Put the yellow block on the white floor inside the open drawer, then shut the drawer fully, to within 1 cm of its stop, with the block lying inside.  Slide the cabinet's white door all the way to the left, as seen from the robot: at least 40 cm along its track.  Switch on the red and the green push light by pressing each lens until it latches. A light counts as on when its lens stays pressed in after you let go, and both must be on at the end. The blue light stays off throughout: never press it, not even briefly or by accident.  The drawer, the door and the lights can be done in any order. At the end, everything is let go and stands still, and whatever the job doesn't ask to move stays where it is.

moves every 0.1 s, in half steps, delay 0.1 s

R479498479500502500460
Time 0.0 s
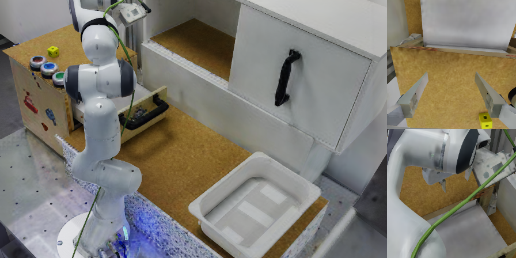C541 R421737649496600505561498579080e437695529

R455498459498502500460
R449498450498504498460
R437496432498504498460
R435496422496506497467
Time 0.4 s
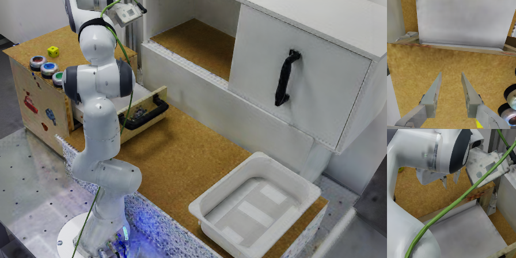C541 R416737646497600505560498580024e436694528

R432496413496508497485
R432498411496508497500
R432498411496508497500
R432500411496508499500
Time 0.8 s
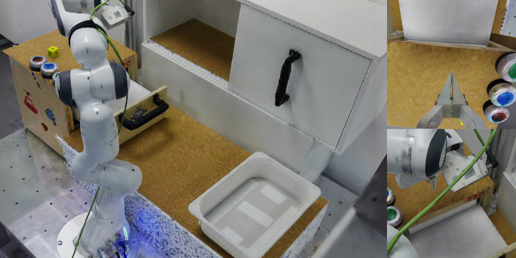C541 R405736637498600504561498579000e433693521

R434500414496510499500
R434500414496510499500
R435500416496510497500
R433502416496508497500
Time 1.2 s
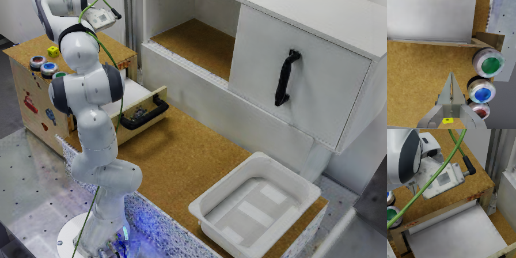C541 R394736626499600502563499578000e430692514

R433504416498508498500
R441520421498508500500
R446532425498508500500
R467546447498508500500
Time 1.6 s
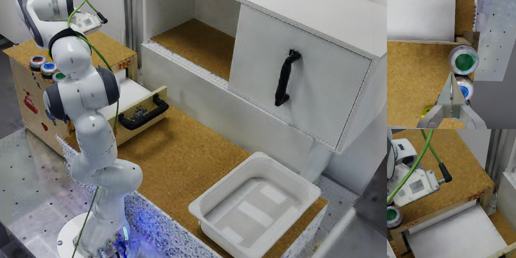C541 R383736616500600501564500577000e428692508

R485554467500506500500
R496552485502506500500
R501548494502506502500
R501538494
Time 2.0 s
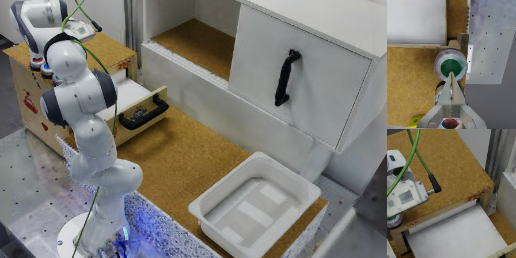C541 R380743611501600499565500576000e427693504

R499532494
R499528494
R499526492
R497524492
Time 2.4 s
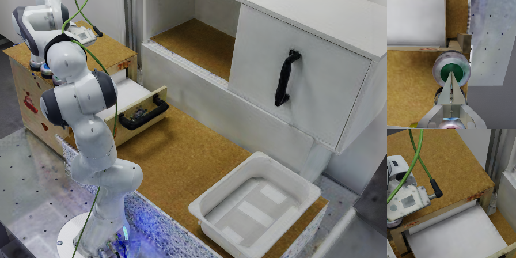C541 R381748611501600499565500576000e427693503

R497530492
R497532492
R497538492
R497544492
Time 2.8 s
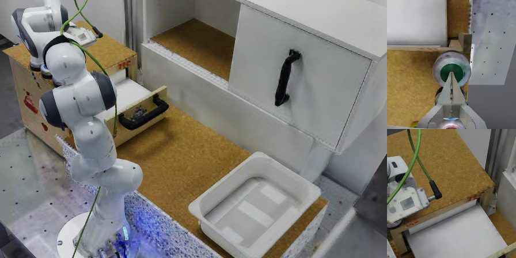C541 R381748611501600501566499576000e427693502

R497548492
R497544492
R497542492
R497542492
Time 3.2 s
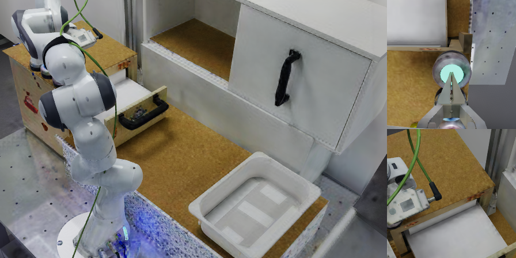C541 R381748611501600502566498575000e427693501

R497542492
R497542492
R497542492
R497542492
R497542492
R497506492
R497468492
R492442497
R488416502
R468420524
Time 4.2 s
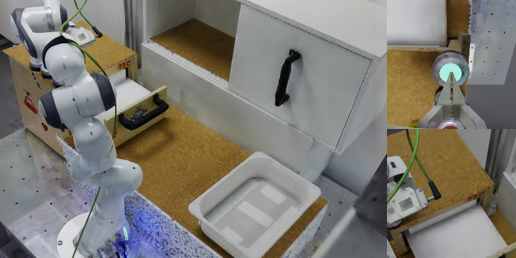C541 R380745611501600501565499576000e427693502

R453434546
R438462564
R431482575
R428492580494502499500
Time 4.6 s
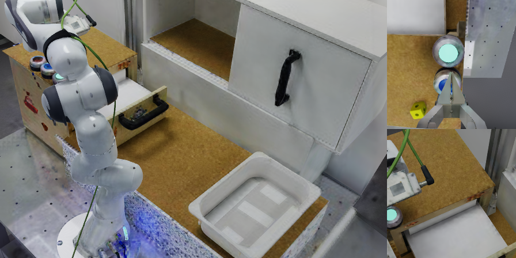C541 R374736615500600503565498576000e427693510

R426494580494502499500
R424492580494502499500
R422492578496504501500
R422500576496504501500
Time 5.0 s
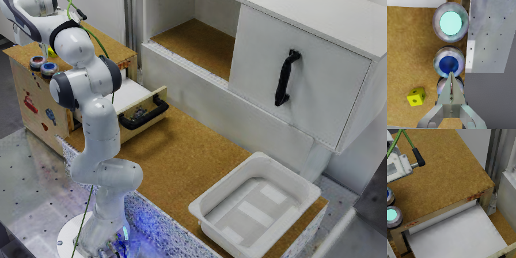C541 R365737624501600502565498576000e428694525

R427510572496504501500
R446526555496504501500
R464538537496504501500
R485538520
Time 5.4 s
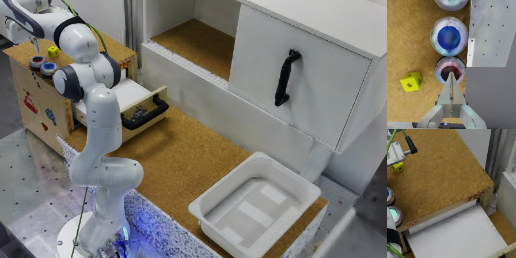C541 R354740634500600501565499576000e426701542

R494530513
R497522510
R499522504
R502526502
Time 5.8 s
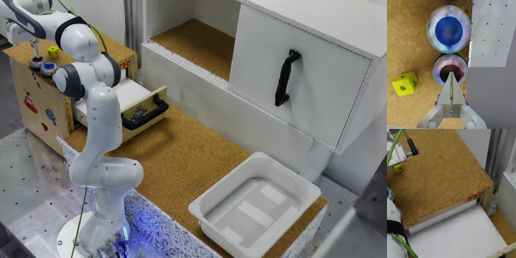C541 R352745636499600499565502576000e425702546

R504528503
R506528501
R508534499
R508536499
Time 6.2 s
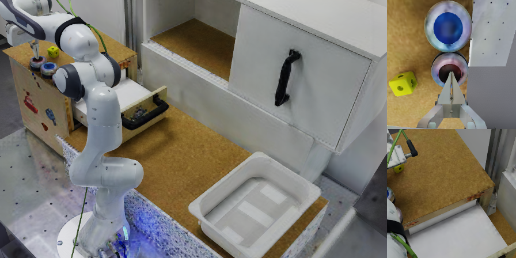C541 R351746636499600499565501576000e425702546

R508540499
R508544499
R508548499
R508548499
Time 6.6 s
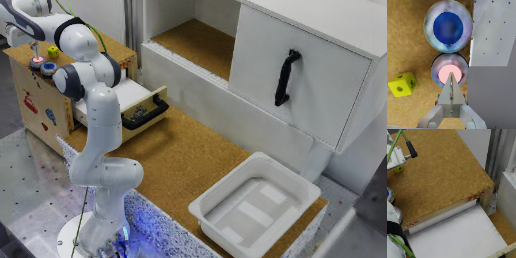C541 R351747636499600501565500576000e425702545

R508548499
R508548499
R508548499
R508548499496504497500
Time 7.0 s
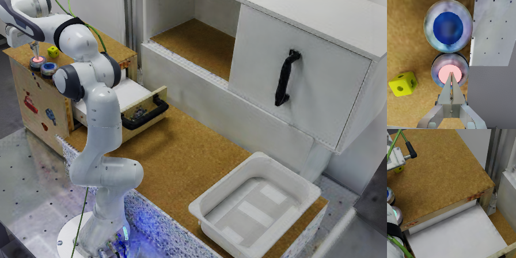C541 R351747636499600502565499576000e426701544

R508548499496504497500
R508548499496504497500
R508548499496504497500
R508548499496504497500
R508512499496504497500
R508474499496504497500
R512456504503498508540
R513440510510492518540
R525444526518486529540
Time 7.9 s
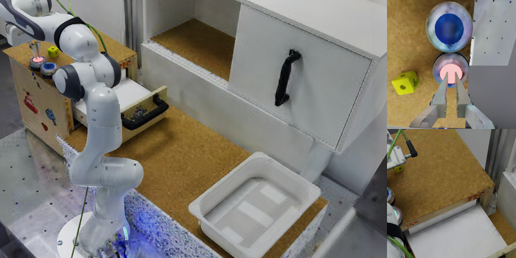C541 R352745636498600502565500576021e426701543

R541452538523480536533
R561476551527480536519
R573498555528482532507
R561510537521488519500
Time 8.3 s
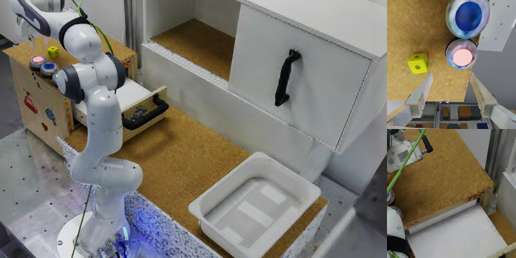C541 R354737644477597511557504582063e430698537

R556518532520490517500
R543518526518490517500
R539514526518490517500
R537512522514492512500
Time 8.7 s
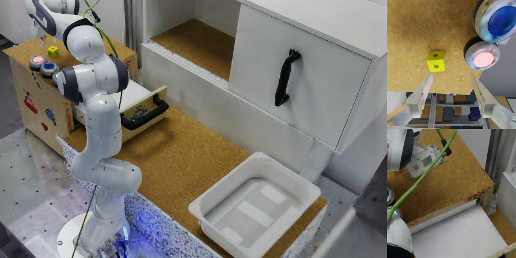C541 R361738651465592517552503586064e432696532

R530514516513494510500
R521514511511494508500
R513516508509496505500
R511514506509496505500
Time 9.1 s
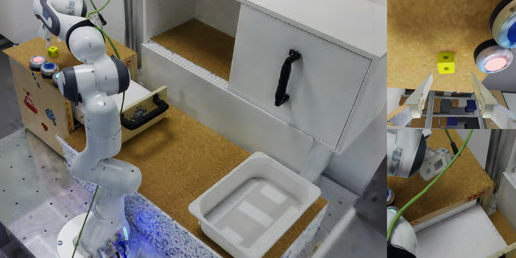C541 R364741655460589520548502587064e433695531

R511514506507498505500
R513514506507498505500
R513512508507498505500
R514508504508498503500
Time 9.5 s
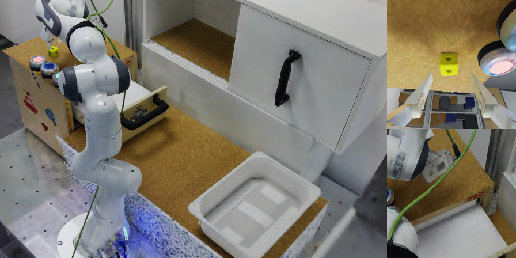C541 R363743657457588521547502588064e433695531

R512504502506498503500
R510500497
R510498497
R510498497
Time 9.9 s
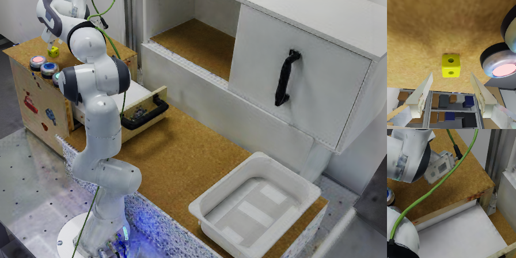C541 R364744657456587522546501589064e433695531

R510498497
R510498497
R510498497
R511498496
R509500495
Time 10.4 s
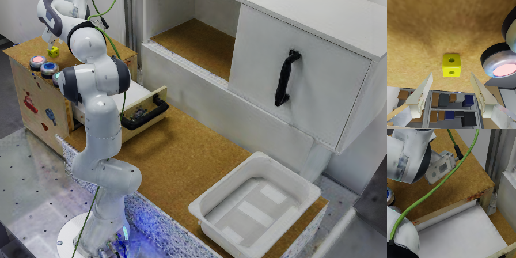C541 R364744658455587522546501589064e433695531

R505500495
R501500496
hold
hold
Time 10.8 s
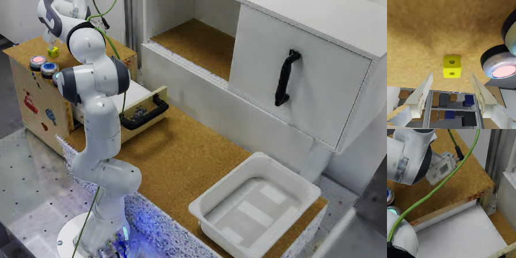C541 R365744657455586523546500589064e433695530

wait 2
R492512503
R483526508
R474538512
R463548515
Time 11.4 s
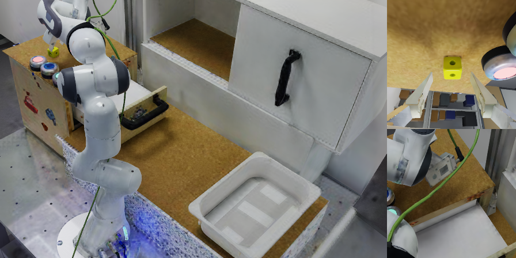C541 R365745658456586524547500588064e433695530

R459550518
R459550520
R471536518498500498460
R480524515498500498460
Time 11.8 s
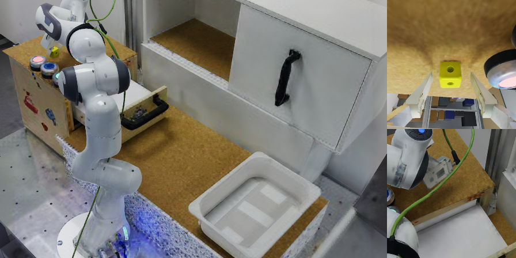C541 R361752659454586523546500589057e433695532

R486510512498502498460
R488506510498502498467
R488506510498502498467
R488506510498502498467
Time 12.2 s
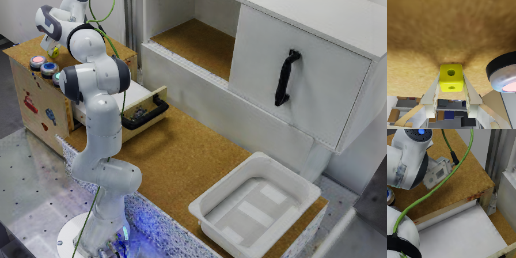C541 R360753659454586523545500589034e433696533

R488484510
R488462510
R508444501498506498490
R528432488498508498490
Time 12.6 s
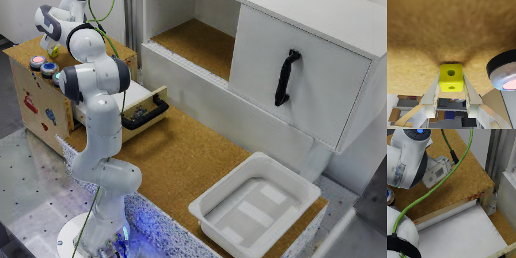C541 R360751660455586524546499589034e433696533

R555448472496508497490
R579464457496508497490
R589478446494508499490
R596494439496506499490
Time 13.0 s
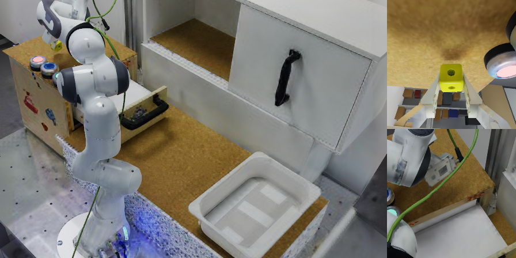C541 R366744658456586526549499587034e433694528

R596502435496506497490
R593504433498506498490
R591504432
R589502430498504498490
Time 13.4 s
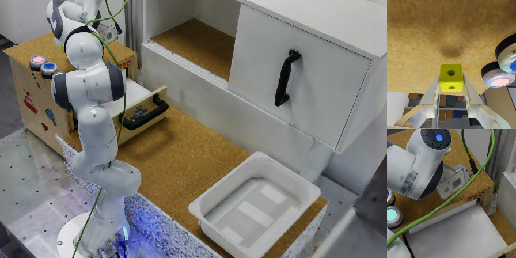C541 R380744652457586527553500585034e431693517

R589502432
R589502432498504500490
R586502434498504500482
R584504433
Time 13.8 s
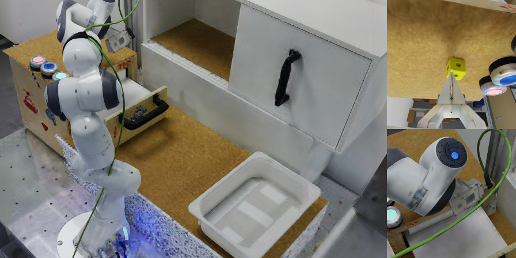C541 R394744645459587529556499583000e429692507

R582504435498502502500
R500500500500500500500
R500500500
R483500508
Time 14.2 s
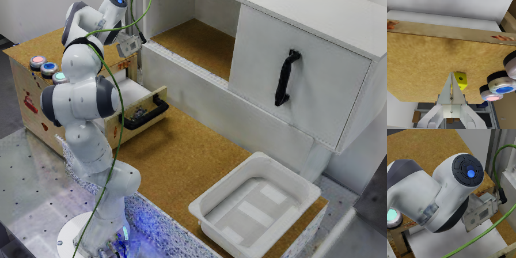C541 R405744640460587530558499581000e427693501

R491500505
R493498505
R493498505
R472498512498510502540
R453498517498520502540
